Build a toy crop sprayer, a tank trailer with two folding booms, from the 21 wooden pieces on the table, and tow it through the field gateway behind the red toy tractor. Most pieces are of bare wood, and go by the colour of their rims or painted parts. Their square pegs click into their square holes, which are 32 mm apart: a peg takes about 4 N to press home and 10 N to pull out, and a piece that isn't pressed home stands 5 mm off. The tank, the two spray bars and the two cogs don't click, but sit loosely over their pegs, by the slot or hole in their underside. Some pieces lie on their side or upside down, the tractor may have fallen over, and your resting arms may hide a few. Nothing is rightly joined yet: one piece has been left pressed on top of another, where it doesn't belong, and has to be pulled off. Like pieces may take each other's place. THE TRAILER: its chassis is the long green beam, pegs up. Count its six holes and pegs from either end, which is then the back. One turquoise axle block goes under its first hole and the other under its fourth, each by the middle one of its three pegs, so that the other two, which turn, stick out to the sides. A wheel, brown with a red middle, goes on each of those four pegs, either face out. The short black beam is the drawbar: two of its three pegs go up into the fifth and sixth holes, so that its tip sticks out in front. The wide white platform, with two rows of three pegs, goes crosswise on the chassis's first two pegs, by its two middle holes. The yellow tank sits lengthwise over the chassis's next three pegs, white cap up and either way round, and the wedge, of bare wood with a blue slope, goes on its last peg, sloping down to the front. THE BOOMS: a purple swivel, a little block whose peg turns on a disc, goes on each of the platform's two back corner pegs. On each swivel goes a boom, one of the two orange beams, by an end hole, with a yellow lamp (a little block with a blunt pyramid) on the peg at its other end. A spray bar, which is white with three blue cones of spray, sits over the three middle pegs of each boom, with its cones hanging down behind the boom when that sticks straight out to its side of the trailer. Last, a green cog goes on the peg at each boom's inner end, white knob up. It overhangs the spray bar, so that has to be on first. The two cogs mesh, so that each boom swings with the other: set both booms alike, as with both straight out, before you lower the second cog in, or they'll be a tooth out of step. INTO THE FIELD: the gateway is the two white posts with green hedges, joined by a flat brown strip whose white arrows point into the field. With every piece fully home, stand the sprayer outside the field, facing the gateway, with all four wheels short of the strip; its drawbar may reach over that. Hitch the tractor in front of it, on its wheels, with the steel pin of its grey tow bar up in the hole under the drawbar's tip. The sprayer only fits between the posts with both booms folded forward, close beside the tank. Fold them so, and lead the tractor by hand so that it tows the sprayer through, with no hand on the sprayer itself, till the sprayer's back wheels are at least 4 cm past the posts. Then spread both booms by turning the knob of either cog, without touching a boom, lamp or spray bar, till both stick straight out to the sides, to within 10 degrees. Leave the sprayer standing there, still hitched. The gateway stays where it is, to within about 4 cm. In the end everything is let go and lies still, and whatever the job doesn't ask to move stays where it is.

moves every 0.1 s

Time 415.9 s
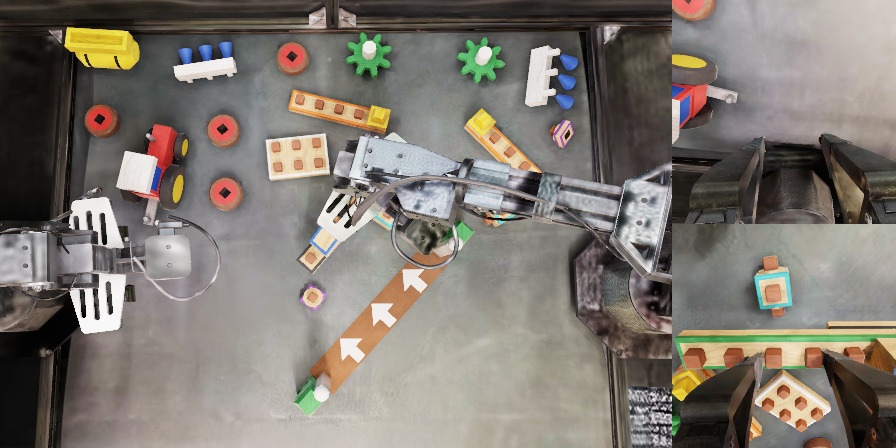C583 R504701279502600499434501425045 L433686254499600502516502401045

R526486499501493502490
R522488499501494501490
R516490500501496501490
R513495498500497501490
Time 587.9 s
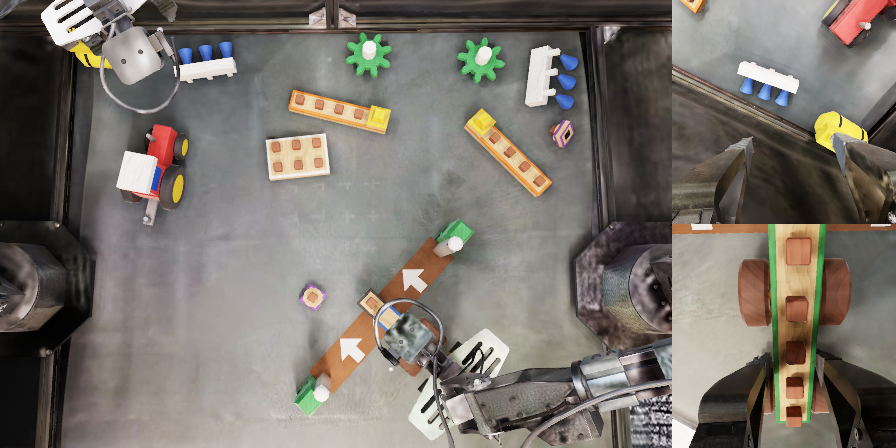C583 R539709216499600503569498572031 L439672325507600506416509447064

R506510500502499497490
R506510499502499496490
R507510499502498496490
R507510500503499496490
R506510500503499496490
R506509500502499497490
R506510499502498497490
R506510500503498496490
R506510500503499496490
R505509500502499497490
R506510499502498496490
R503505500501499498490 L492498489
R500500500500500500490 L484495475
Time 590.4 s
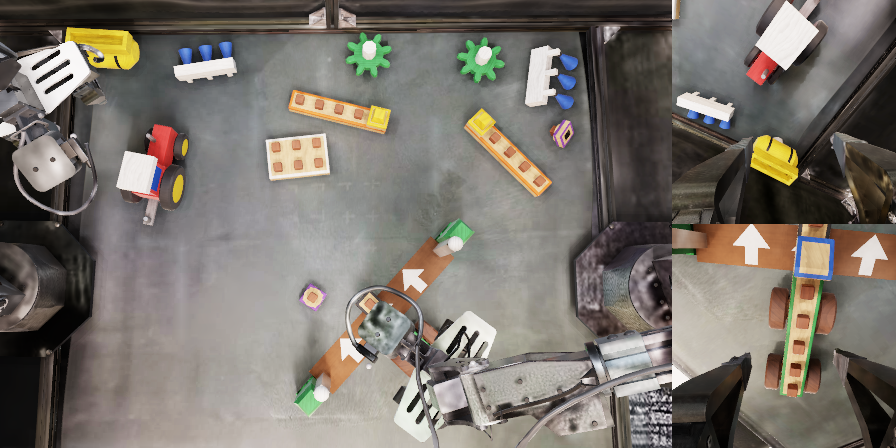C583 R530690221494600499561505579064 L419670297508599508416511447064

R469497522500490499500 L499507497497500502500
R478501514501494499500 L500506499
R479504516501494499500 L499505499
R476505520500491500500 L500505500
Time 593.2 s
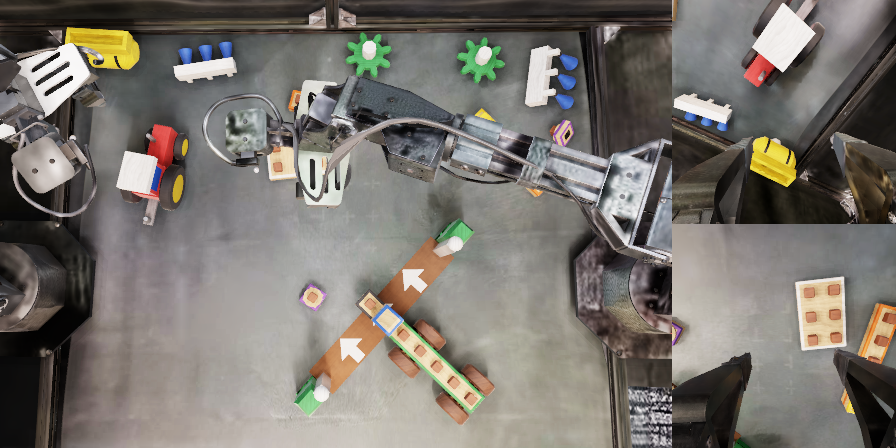C583 R489689289474596497500503600064 L419671296508599507416510447064

R493522523502494501500 L500505500
R494520521501496500500 L501504501
R496521515500498500500 L501505500
R496521507500498499500 L500504500
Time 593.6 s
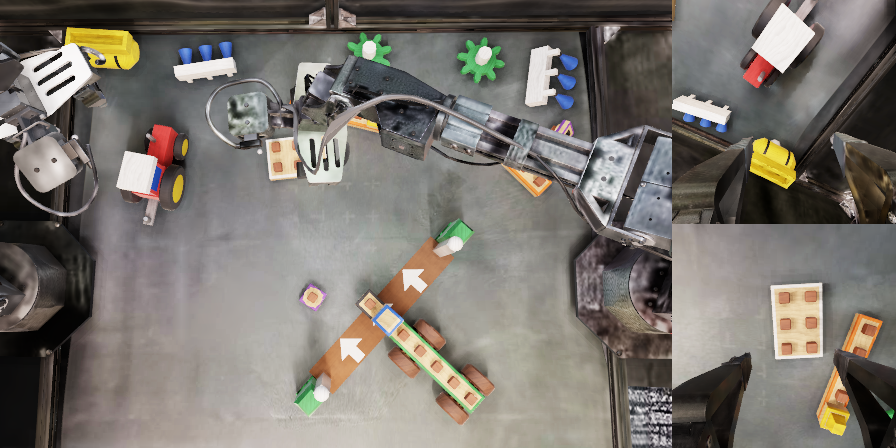C583 R488695298472596498494500600064 L419671296507600506416509447064

R497519502 L500502500
R498519500 L501503500
R499519501 L501502500
R499518500499499498500 L500503500
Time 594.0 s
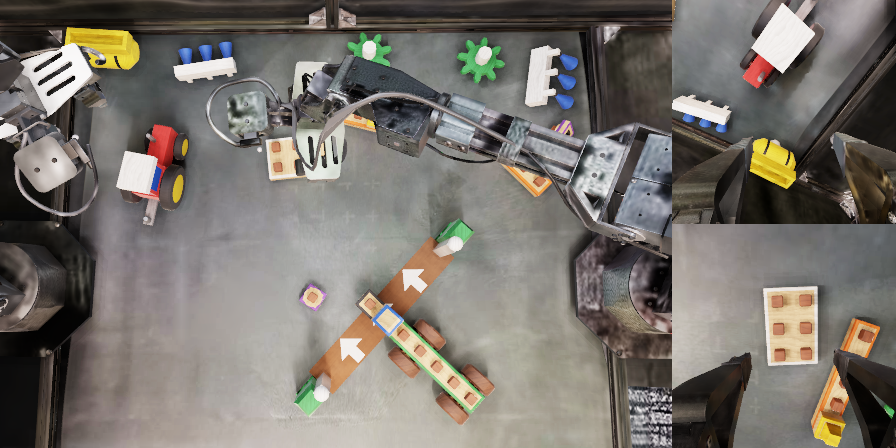C583 R487698300471596499493499600064 L419671296507600506416509447064

R500518500 L500502500
R500518498499498498500 L500502500
R500516497 L501502500
R501515497 L500503500
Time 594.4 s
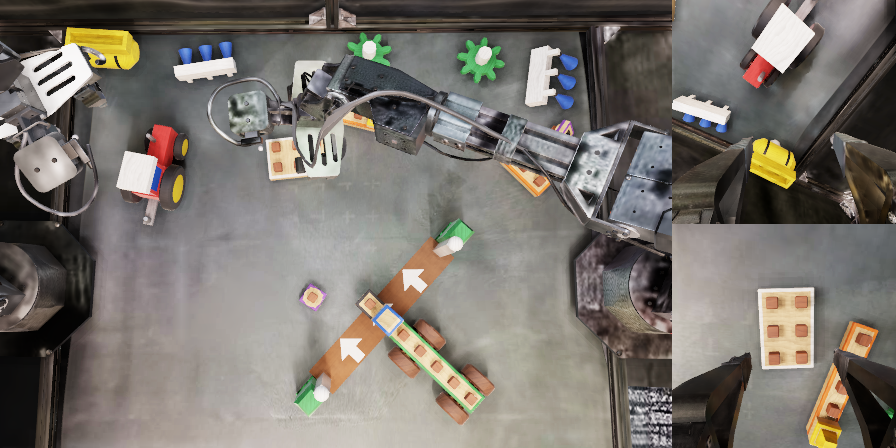C583 R486700301471596499492498600064 L419671296507600506416509447064

R501513496 L500503499
R501512496 L501502500
R501511496 L501502500
R501511495 L500502500
R501510496 L500502500
R502512496 L501502500
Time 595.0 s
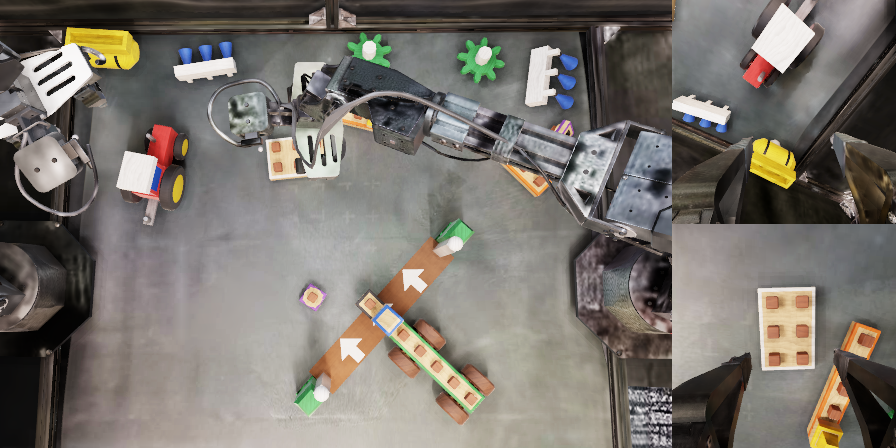C583 R486701301471596499491499600064 L419671296507600506416509447064

R501508496 L501502500
R502508495 L500503500
R501506497 L500502500
R500506497 L500503500
R501506497 L500503500
R501505497 L501502500
R501507497 L500502500
R500506496 L501502500
R500506496 L501502500
R501505497 L500502500
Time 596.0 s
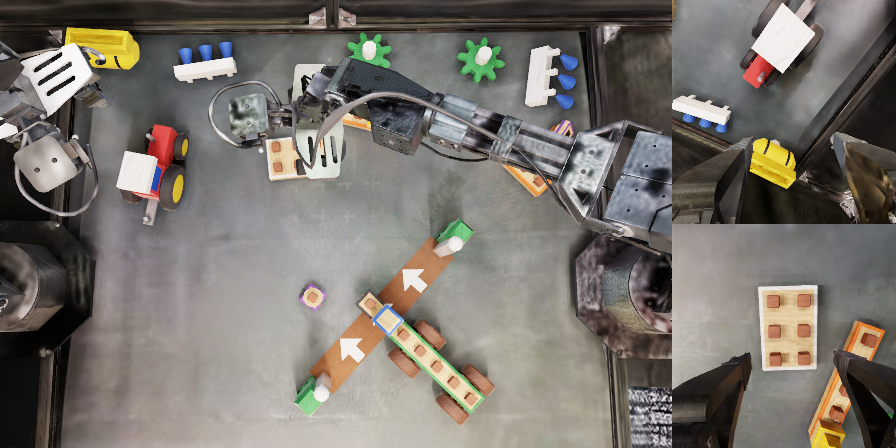C583 R487702301472596498491499600064 L419671296507600506416509447064

R500504497 L500502500
R500503497 L500502500
R500504496
R500502497 L501502500
R500503497 L500502500
R500502498 L500502500
L500502500
L500502500
L500502500
L500502500
L500503500
L500503500
L500502500
L500502500
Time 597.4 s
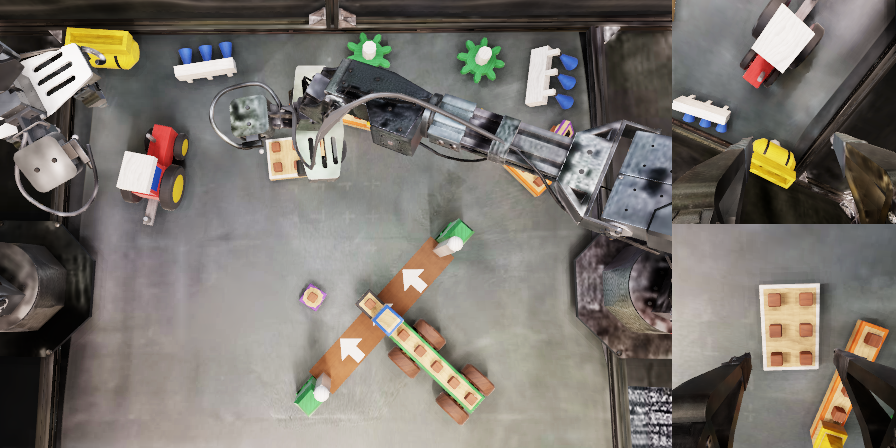C583 R487703300473596498491500600064 L419671296507600506416509447064

L500502500
hold
L501503500
L500502500
R499498500 L501502500
L500502500
L500503500
hold
L501502500
R495506499 L500502500
R491511499501499501500
R489516498 L501502500
R489515499 L500502500
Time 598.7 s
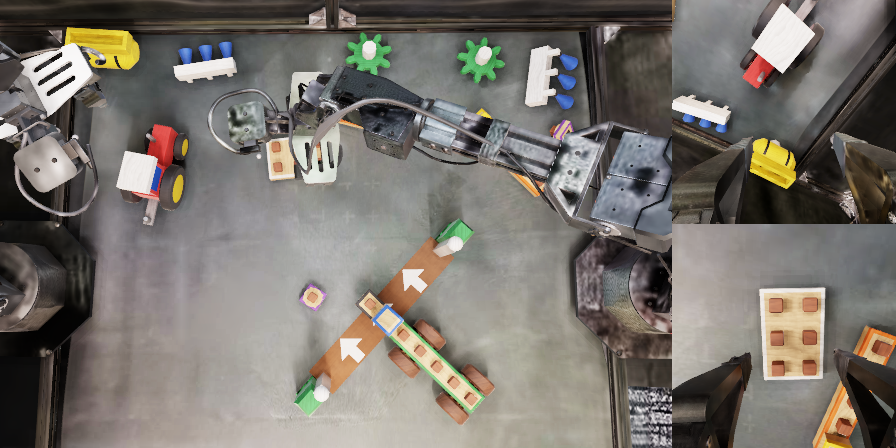C583 R485708300473596498491500600064 L419671296507600506416509447064

R491513500 L500502500
R492509501
R495505501
R495503500
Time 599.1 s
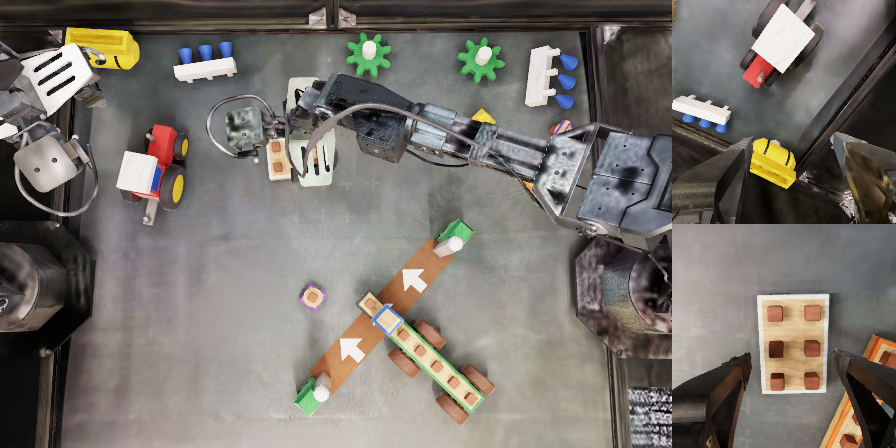C583 R484712300473596498491500600064 L419671296507600506416509447064

R494504499
R495506499
R495507499
R495504500
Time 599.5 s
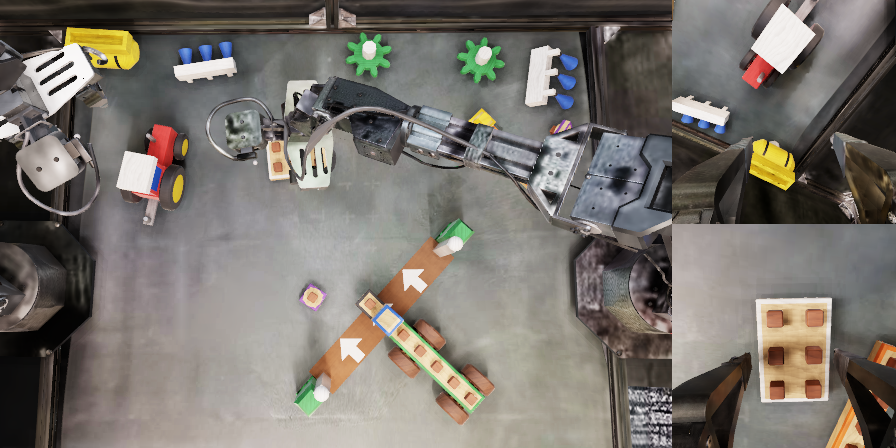C583 R483714300473596498491500600064 L419672296507600505416508447064

R495502499
R496499500
R496498500
R496497500
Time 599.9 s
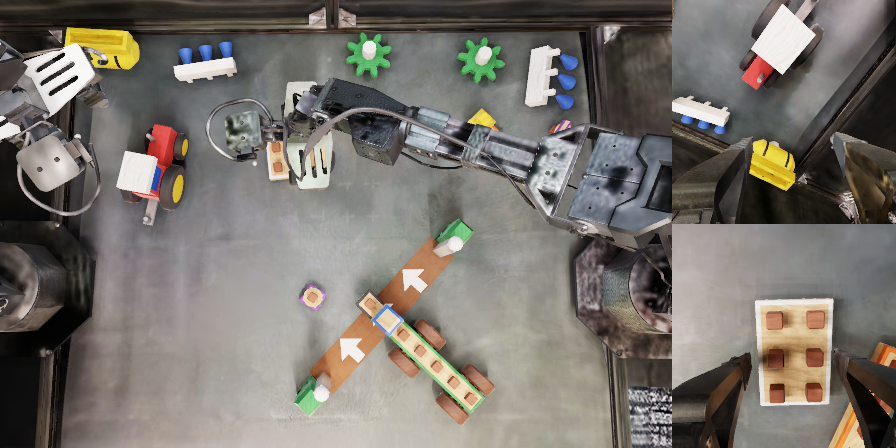C583 R483715300473596498491500600064 L419672296507600505416508447064

R497498500501500501460
R497498499500500501460
R497497499500500501460
R497498499500500501460
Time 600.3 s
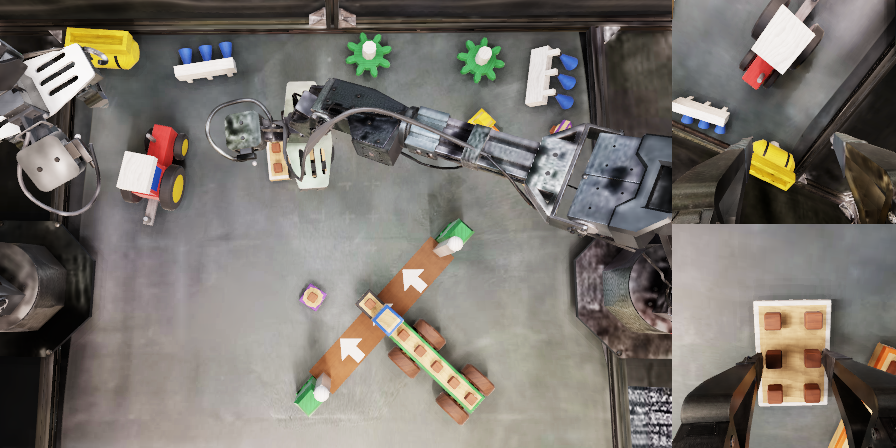C583 R483715300473596498491500600045 L419672296507600505416508447064

R497499499500499501460
R498498500500500501460
R497498499
R497498500
R498498500
R497497499
R497499499
R497498498
R497498498
R498499500
R497498498
R498498499
R498499500
R498498499
R498498500
R498498499
R498498499
R498497500
R498499499
R497479495501499501490
R496459492501498502490
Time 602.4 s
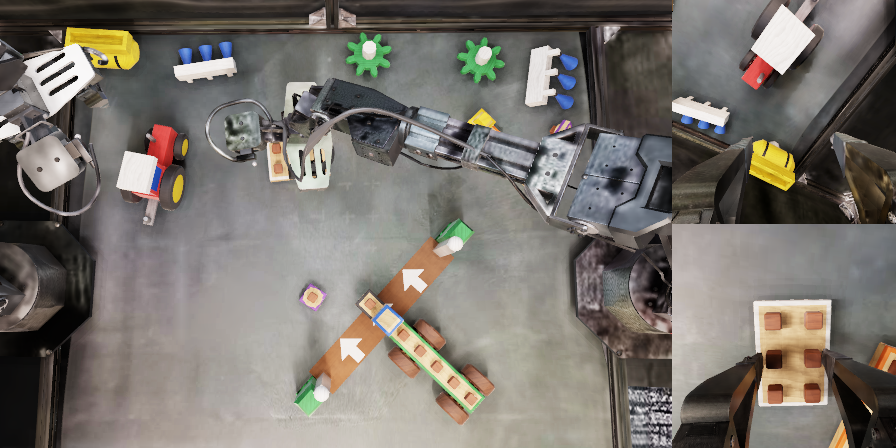C583 R483714299474597497490500600045 L419672296506600505416508447064

R498450474501496502490
R499444461501494503490
R503457455501493502490
R506468455501493502490
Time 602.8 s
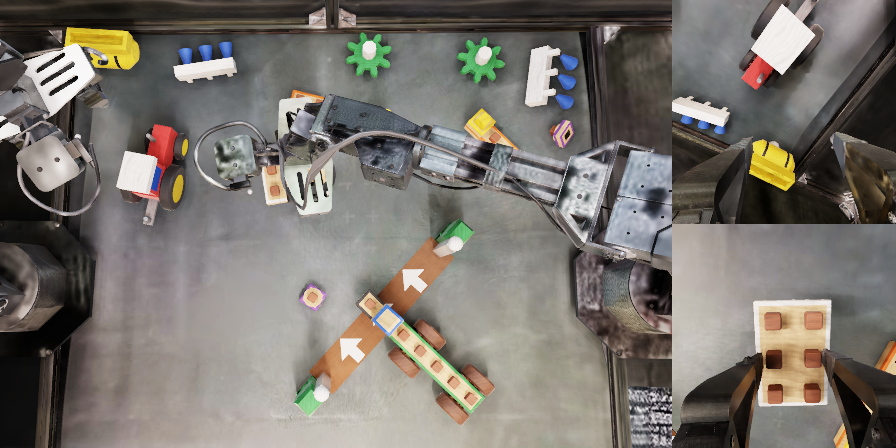C583 R483701289473596496484500599045 L419672296506600505416508447064

R507475459501494502490
R509479463500494502490
R510482462500494501490
R511484461500494501490
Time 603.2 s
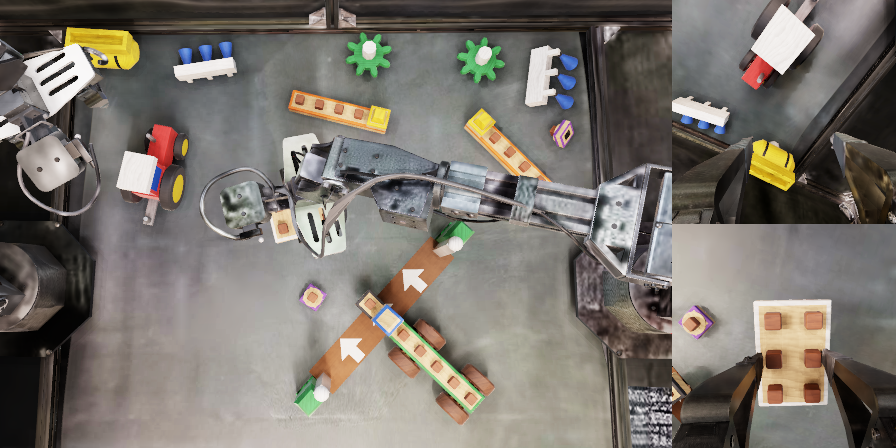C583 R487695273474596493475500597045 L419672296506600505416508447064

R513485460500493501490
R515486460500493502490
R515486462501493502490
R517489463500494502490
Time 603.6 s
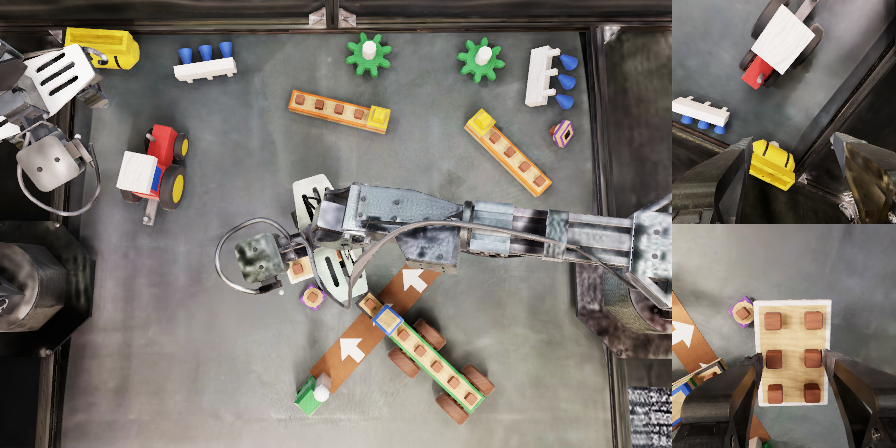C583 R492692259475596491467500594045 L419672296506600505416508447064

R518490462500493501490
R519490463500493501490
R523492465500494501490
R524492465500494501490
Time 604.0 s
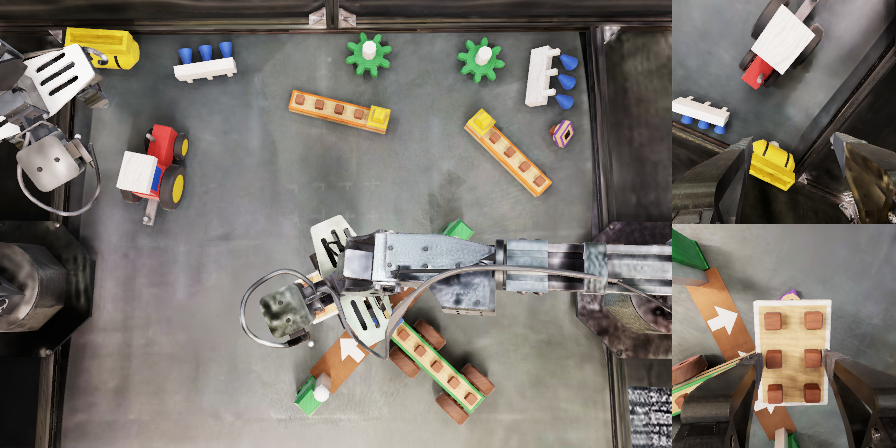C583 R499690247476596489459500591045 L419672296506600505416508447064

R524494465500493501490
R526495466500493501490
R527497468500493501490
R528497469500493500490
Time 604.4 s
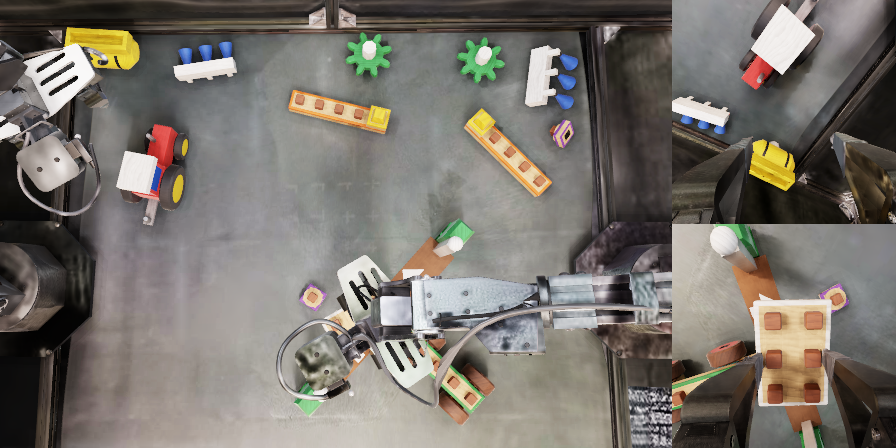C583 R507689235476596487451500587045 L419672296506600505416508447064

R529498471500492501490
R531499473500493501490
R532500474500493500490
R534502475500493500490
